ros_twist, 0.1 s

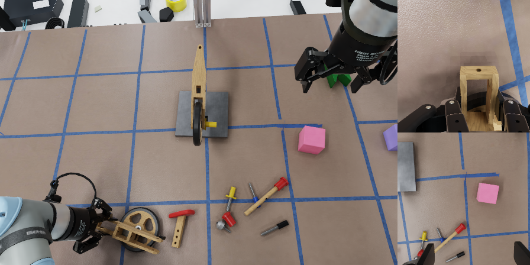R 463 -249 350, 0 -1 -100, -7 -100 1, 88. L 248 273 32, 3 -32 -95, 92 -35 15, 37. Camera 179 -17 801, 41 4 -91, -2 -100 -6

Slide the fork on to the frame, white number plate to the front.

right_twist: {linear: {x: 0.000, y: 0.000, z: 0.000}, angular: {x: 0.00, y: 0.00, z: 0.00}}
right_gripper: {position: 0.088}
left_twist: {linear: {x: -0.005, y: -0.003, z: 0.099}, angular: {x: 0.00, y: 0.00, z: 0.00}}
left_gripper: {position: 0.000}
